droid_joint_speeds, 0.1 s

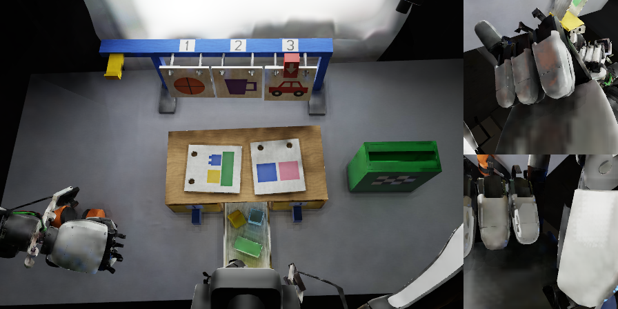R joints -52 -80 12 -117 -50 -17, 164 19 100, 4 -1 -100, -27 -96 0, 30, tips 40 102 69, 43 46 74, 26 76 4, 40 74 -8, 53 73 -26. L joints 88 -43 72 62 -88 70, 242 326 80, -32 9 -94, -22 -98 -2, 31, tips 36 -102 71, 36 -45 73, 20 -73 12, 33 -72 -2, 47 -71 -16. Camera 145 -4 862, 35 6 -93, -1 -100 -7

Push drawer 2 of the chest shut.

[-0.17, -0.08, 0.07, -0.17, -0.06, 0.02, 0.70, 0.000, 0.000, 0.000, 0.000, 0.000, 0.000, 0.000, 0.000, 0.000, 0.000, 0.000, 0.000, 0.000, 0.000, 0.000, 0.00, 0.00, 0.00, 0.00, 0.00, 0.00, 0.70, 0.000, 0.000, 0.000, 0.000, 0.000, 0.000, 0.000, 0.000, 0.000, 0.000, 0.000, 0.000, 0.000, 0.000, 0.000]
